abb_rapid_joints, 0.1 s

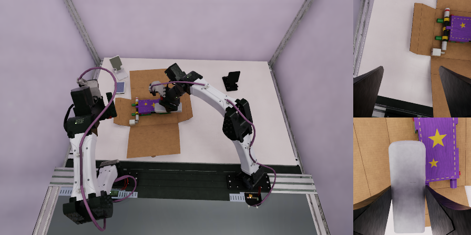R joints 43 127 118 -54 -26 -42, 337 86 121, 0 60 -80, 100 2 1, 49. L joints 13 48 58 -50 1 -1, 235 357 230, 76 17 -63, 22 -98 1, 86. Camera -187 29 930, 49 1 -87, 3 -100 0
T_ROB_R: MoveAbsJ [43.2,127.4,118.4,-54.2,-26.1,-41.6], vmax, fine, tool0;
T_ROB_R: g_MoveTo 49.0;
T_ROB_L: MoveAbsJ [13.0,47.9,58.1,-49.5,1.2,-0.5], vmax, fine, tool0;
T_ROB_L: g_MoveTo 86.4;

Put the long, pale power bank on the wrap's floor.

T_ROB_R: MoveAbsJ [44.0,128.9,115.1,-49.3,-30.2,-44.5], vmax, fine, tool0;
T_ROB_R: g_MoveTo 5.1;
T_ROB_L: g_MoveTo 87.0;
